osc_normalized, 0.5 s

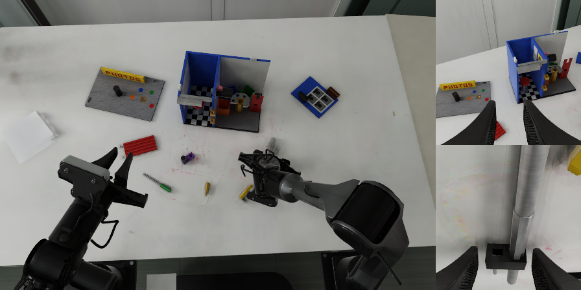R 299 -123 19, 49 -20 -85, 37 93 0, 48. L 221 213 313, 87 -30 -38, -35 -93 -7, 24. Camera 4 38 957, 35 -2 -94, -3 -100 1

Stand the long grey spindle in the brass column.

[-0.005, -0.004, 0.042, -0.001, 0.001, -0.006, 1.00, 0.000, 0.000, 0.000, 0.000, 0.000, 0.000, 0.53]
